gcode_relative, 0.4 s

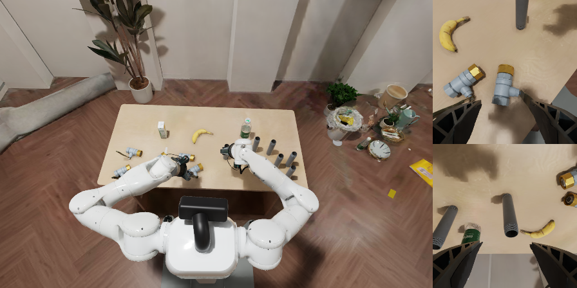R 494 -103 212, 53 12 -84, -13 99 6, 61. L 409 127 123, 43 -33 -84, -72 -69 -9, 59. Camera -153 -35 1273, 54 1 -84, 6 -100 2

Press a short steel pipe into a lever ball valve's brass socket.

T1 G91 G1 X24.9 Y10.3 Z-10.9 A-1.3 B12.9 C-9.1 S59.8
T2 G91 G1 X22.9 Y-9.5 Z-25.5 A2.5 B6.7 C-4.8 S58.4
